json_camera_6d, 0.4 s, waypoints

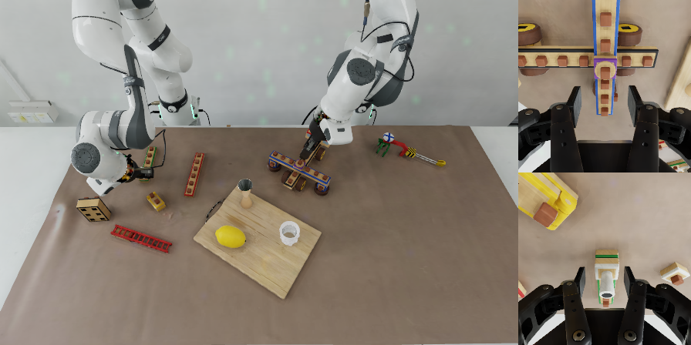R -407 11 1039, -1 14 99, -100 1 -1, 50. L 152 -67 963, -22 46 86, -52 68 -51, 49. Camera 897, 1 -59 -81
{"right": {"position": [-0.407, 0.011, 1.039], "rotation": [0.007, 0.991, -0.136, -1.000, 0.006, -0.007], "gripper": 0.050}, "left": {"position": [0.152, -0.067, 0.963], "rotation": [0.822, 0.563, -0.091, -0.525, 0.684, -0.506], "gripper": 0.049}}

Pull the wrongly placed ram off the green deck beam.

{"right": {"position": [-0.407, 0.011, 1.051], "rotation": [0.009, 0.990, -0.138, -1.000, 0.008, -0.008], "gripper": 0.050}, "left": {"position": [0.152, -0.067, 0.964], "rotation": [0.821, 0.563, -0.093, -0.526, 0.683, -0.507], "gripper": 0.049}}
